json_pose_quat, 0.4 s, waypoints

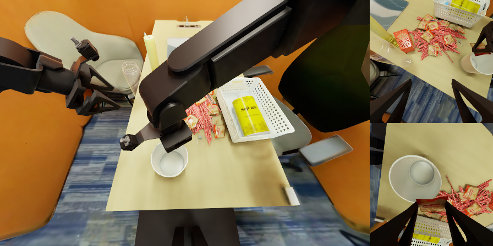R 357 52 128, 2 -2 -100, 87 49 0, 54. L 464 226 187, 29 -55 -79, -88 -47 1, 82. Base. Camera 221 24 443, 51 -2 -86, -2 -100 1
{"right": {"position": [0.357, 0.052, 0.128], "rotation": [0.014, 0.506, 0.863, -0.006], "gripper": 0.054}, "left": {"position": [0.464, 0.226, 0.187], "rotation": [0.170, 0.811, -0.485, 0.279], "gripper": 0.082}, "base": [0.000, 0.000, 0.000]}

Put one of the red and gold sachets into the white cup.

{"right": {"position": [0.337, 0.058, 0.127], "rotation": [0.011, 0.482, 0.876, -0.002], "gripper": 0.051}}
